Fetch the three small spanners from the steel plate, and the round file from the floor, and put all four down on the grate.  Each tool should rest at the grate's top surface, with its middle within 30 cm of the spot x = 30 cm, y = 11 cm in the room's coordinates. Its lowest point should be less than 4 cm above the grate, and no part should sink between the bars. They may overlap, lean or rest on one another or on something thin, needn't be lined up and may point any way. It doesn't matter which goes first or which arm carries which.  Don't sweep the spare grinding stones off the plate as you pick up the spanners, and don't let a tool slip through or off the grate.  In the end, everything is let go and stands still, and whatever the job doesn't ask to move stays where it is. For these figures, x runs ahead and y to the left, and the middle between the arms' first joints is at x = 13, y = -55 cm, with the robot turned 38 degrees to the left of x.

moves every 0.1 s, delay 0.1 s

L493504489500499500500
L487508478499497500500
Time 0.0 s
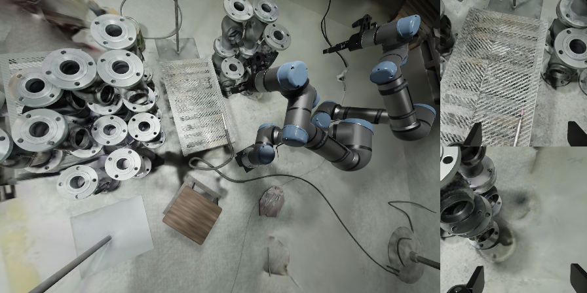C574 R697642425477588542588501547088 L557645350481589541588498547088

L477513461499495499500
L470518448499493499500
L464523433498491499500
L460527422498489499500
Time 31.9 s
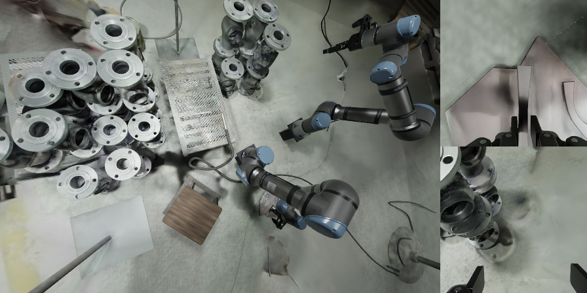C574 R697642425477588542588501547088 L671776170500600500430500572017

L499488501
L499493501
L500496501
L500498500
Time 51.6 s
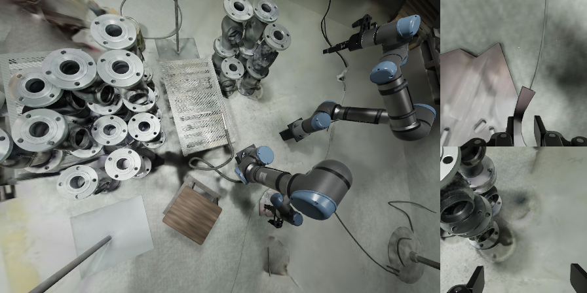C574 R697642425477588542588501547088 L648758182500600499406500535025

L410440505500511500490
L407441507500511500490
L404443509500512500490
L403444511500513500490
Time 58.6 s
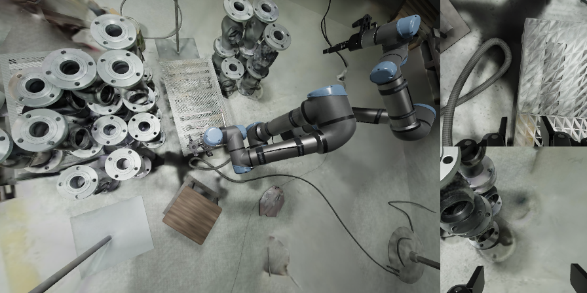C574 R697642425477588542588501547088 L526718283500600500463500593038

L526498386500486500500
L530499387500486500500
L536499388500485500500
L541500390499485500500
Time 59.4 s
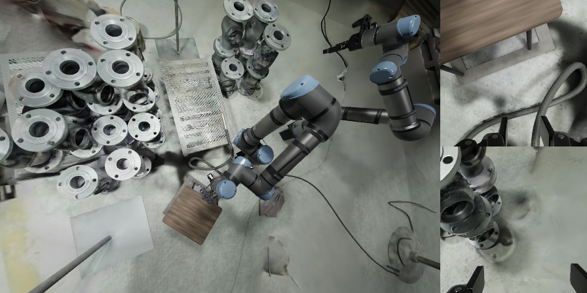C574 R697642425477588542588501547088 L540718229500600500441500581035

L566499402500483500500
L570499404500483500500
L572499406499483500500
L574499407499483500500
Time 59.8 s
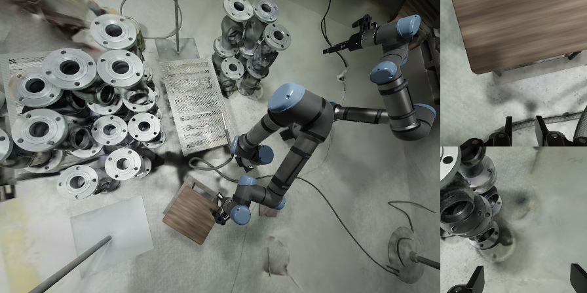C574 R697642425477588542588501547088 L555718205500600501430500572028

L576500408499482500500
L577500409499482500500
L578501409500482500500
L578502410500482500500
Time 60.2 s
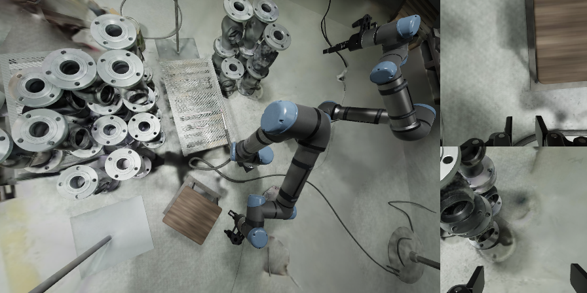C574 R697642425477588542588501547088 L572718182500600500421500561027

L578503410500483500500
L578505410500483500500
L578508410500483500500
L578510410499483500500
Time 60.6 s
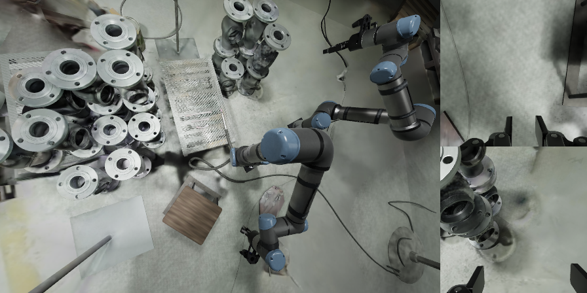C574 R697642425477588542588501547088 L590718160500600501413500549027

L577514411499483500500
L577517411499483500500
L576522412500484500500
L576526412500484500500
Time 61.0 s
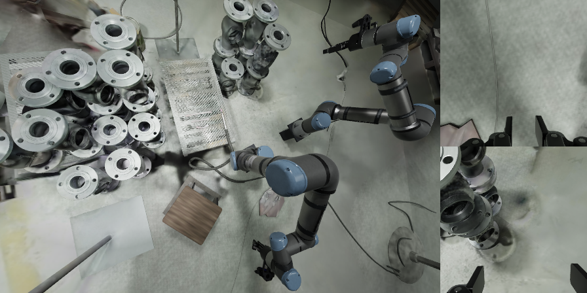C574 R697642425477588542588501547088 L608721138500600500407500536027

L575531414500485500500
L574535415500485500500
L573541416500486500500
L572544417500486500500
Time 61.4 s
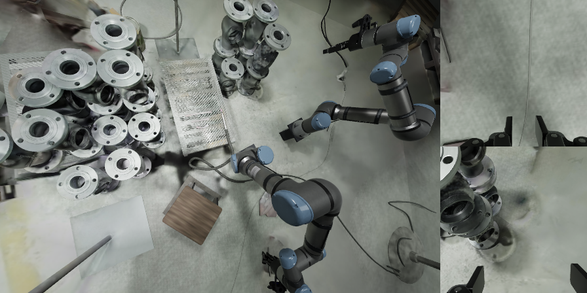C574 R697642425477588542588501547088 L626728117500600501403500523027

L570550419500487500500
L569553420500488500500
L566559423500488500500
L564564426500489500500
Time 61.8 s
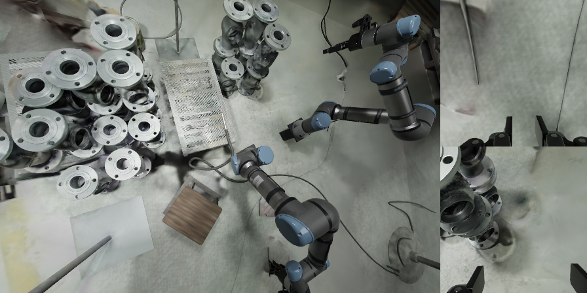C574 R697642425477588542588501547088 L643740097500600501401500513027

L559571431500490500500
L555576437500491500500
L546578447500493500500
L538579457500495500500
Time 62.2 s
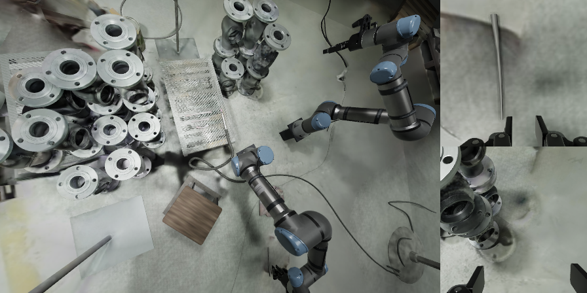C574 R697642425477588542588501547088 L657756079500600501400500504027

L527573469500497500500
L519567478
L512554486
L507544492
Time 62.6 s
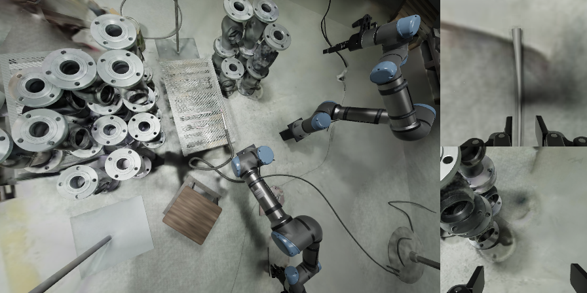C574 R697642425477588542588501547088 L664774071500600501400500501027

L504529495
L502518497
L501510498
L501505499
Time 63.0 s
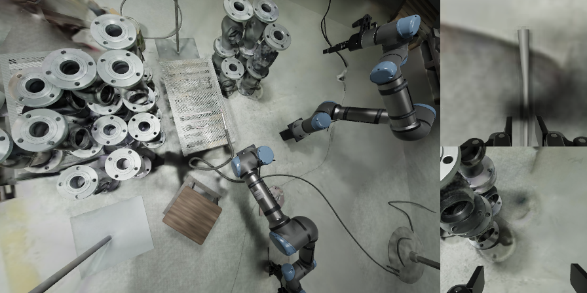C574 R697642425477588542588501547088 L665782069500600501400500501027

L501502499
hold
hold
hold
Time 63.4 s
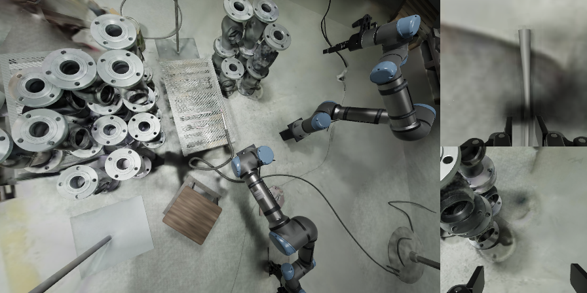C574 R697642425477588542588501547088 L665783069500600501400500501027

hold
L500500500
L499501501
L499502502
L498503503
L498503503500501500500
L498502503
L498501503
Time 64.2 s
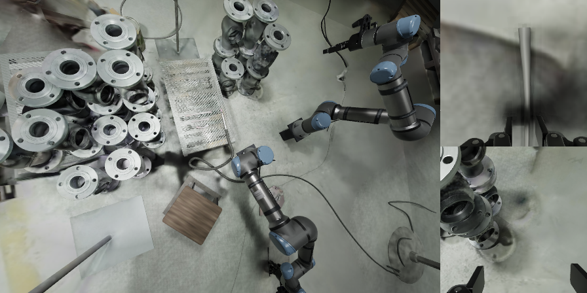C574 R697642425477588542588501547088 L665784070500600501400500501027

L498501502
L498500502
L498500501
L499500501
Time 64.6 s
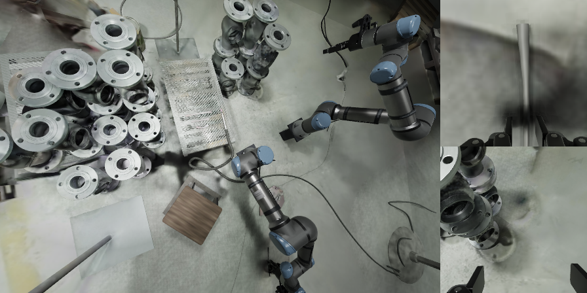C574 R697642425477588542588501547088 L665785070500600501400500501027

L499501500
L499501500
L499502500
L499503500
L499504500
L499505501
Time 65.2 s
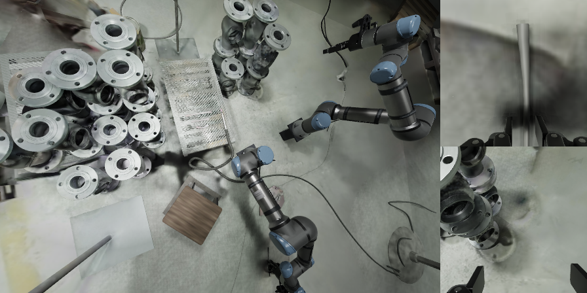C574 R697642425477588542588501547088 L665785070500600500400500501027

L499505500
L499504500
L499503500
L499503500
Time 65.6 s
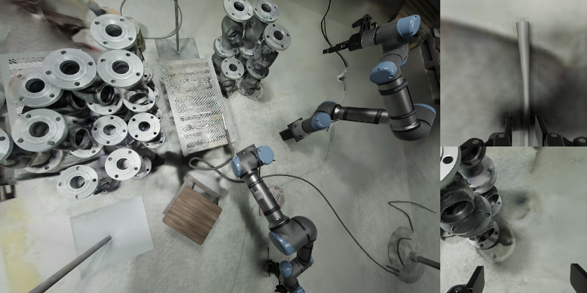C574 R697642425477588542588501547088 L665786070500600501400500501027

L499503500
L499504500
L499504500
L499504500
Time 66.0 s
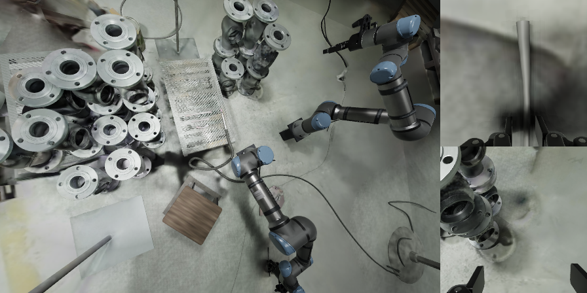C574 R697642425477588542588501547088 L665787070500600501400500501027

L499504500
L500500500
hold
L500499501
L500498501
L500498501
L500498501500500500473
L500498501500500500473
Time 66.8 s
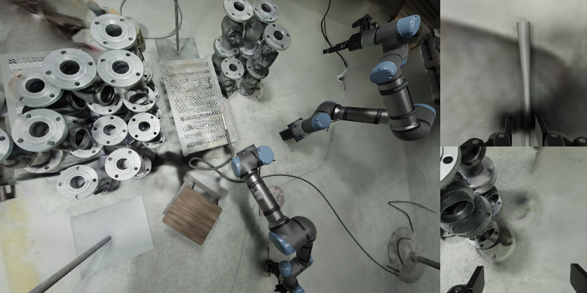C574 R697642425477588542588501547088 L665787070500600500400500501028

L500498501500500500473
hold
L499496501500500500488
L499496501500500500491
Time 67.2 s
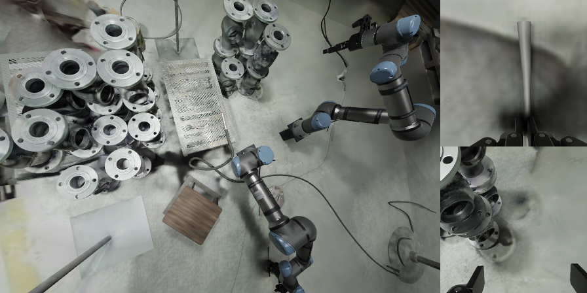C574 R697642425477588542588501547088 L665787070500600500400500501009

L499496500500500500491
L499496500500500500491
L499496500
L499497500
L499497500
L499497500
L499492500
L499486500
L500476500
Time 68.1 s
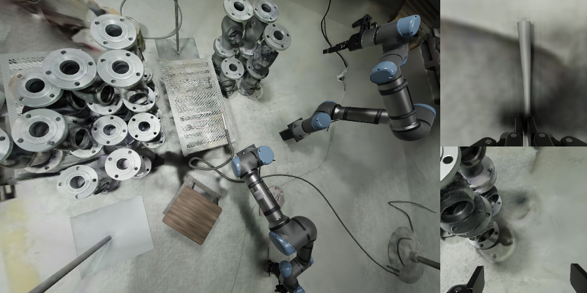C574 R697642425477588542588501547088 L665786070500600501400500501009

L500468500
L500467500
L500467500
L500475500
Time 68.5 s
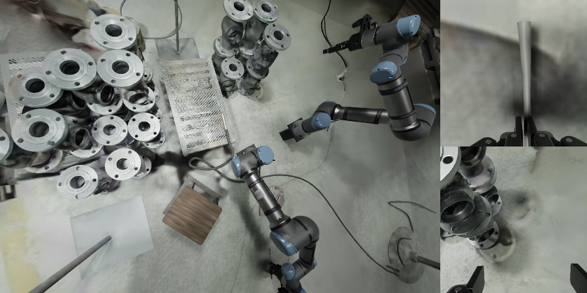C574 R697642425477588542588501547088 L665779070500600501400500501009

L500481500
L500489500
L500494500
L500497500
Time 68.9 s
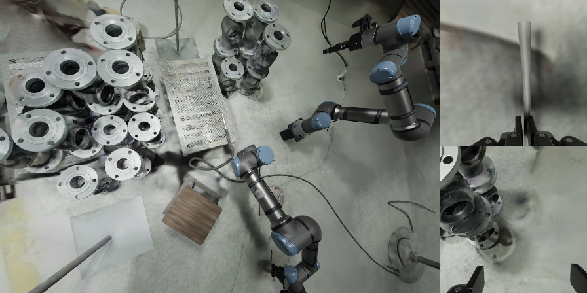C574 R697642425477588542588501547088 L665774070500600501400500501009

hold
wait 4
L497488503
L494476506
L486461517500501500491
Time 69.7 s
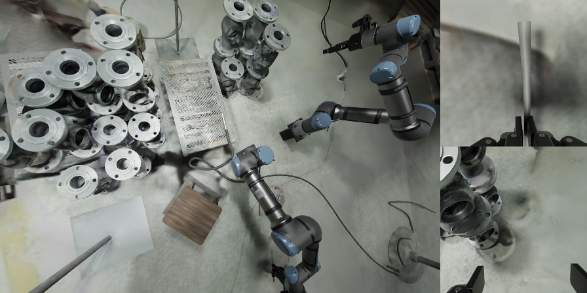C574 R697642425477588542588501547088 L664773071500600501400500501009

L478451526500503500491
L466444540500505500491
L457439551500507500491
L448438561500509500491
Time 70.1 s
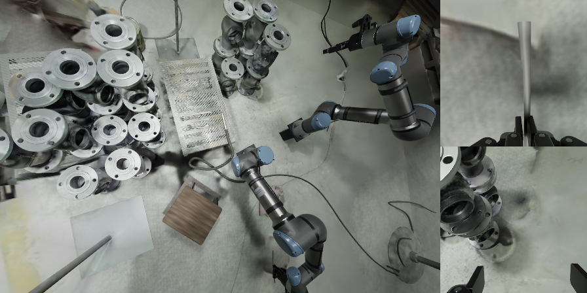C574 R697642425477588542588501547088 L660762076499600501400499503009

L443438568500510500491
L438440573500511500491
L436442576500512500491
L434446578500513500491
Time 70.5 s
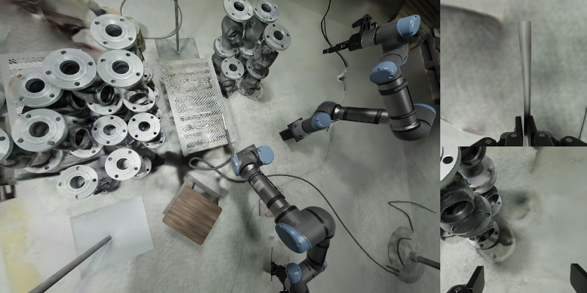C574 R697642425477588542588501547088 L647747092499600501401499511009

L433448580499514500491
L431452581499515499491
L430455583499516499491
L429460584500516500491
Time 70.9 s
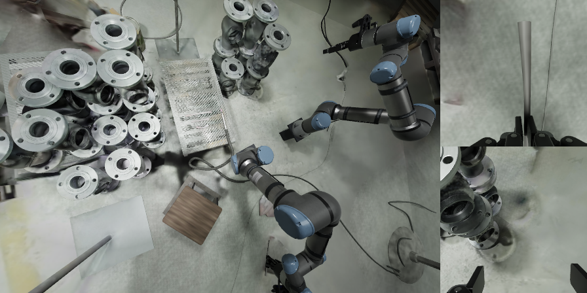C574 R697642425477588542588501547088 L631734111500600500403500523009

L429463585500516500491
L428469586500517500491
L428473587500517500491
L427478588500518500491
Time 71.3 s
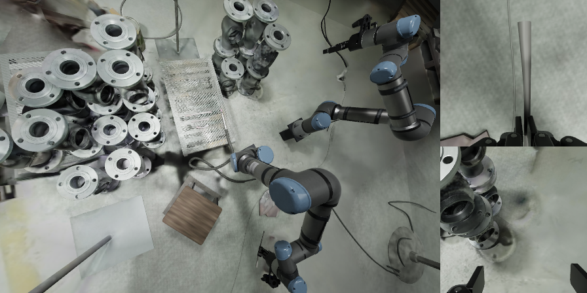C574 R697642425477588542588501547088 L614724132500600500407500536009

L426482589500518500491
L426487589500518500491
L425491589500519500491
L425494590500519500491
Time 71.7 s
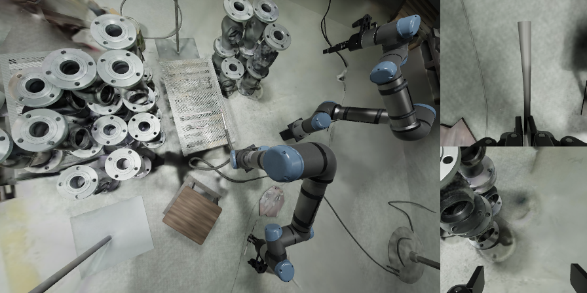C574 R697642425477588542588501547088 L596719153500600500413500549009

L425497590500519500491
L426499590500519500491
L426500590500519500491
L427501591500519500491
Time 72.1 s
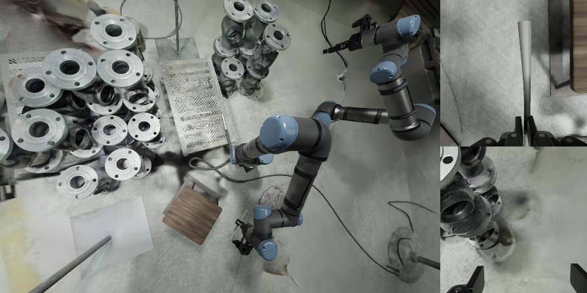C574 R697642425477588542588501547088 L578718175500600500422500563009

L427501591500518500491
L429501592500518500491
L430501593500518500491
L433501596500518500491
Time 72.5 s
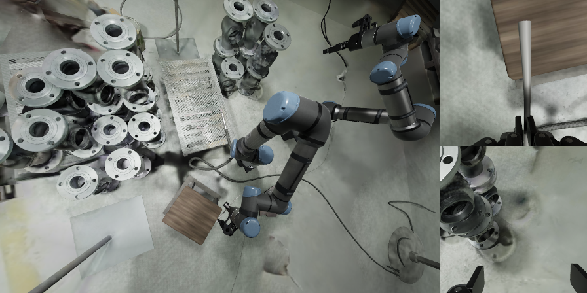C574 R697642425477588542588501547088 L560718197500600500433500574009

L435502597500518499491
L440501600500517499491
L444501602500517499491
L450501606500516500491
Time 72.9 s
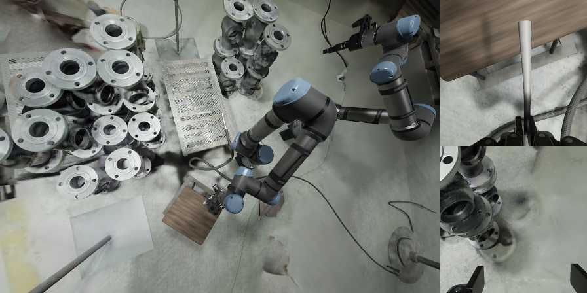C574 R697642425477588542588501547088 L544718221500600500444500583009

L455501608500516500491
L462500610500515500491
L467500612501515500491
L474499614501514500491
